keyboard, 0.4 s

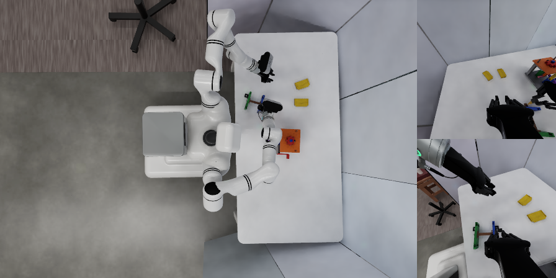R 308 1902 239, 8 86 51, 96 8 -27, 13. L 332 1855 377, 65 74 -17, -25 0 -97, 18. Camera 2007, 0 100 3, 100 0 0

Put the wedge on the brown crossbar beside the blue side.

R> a4 f9 w1 x13 L> x1
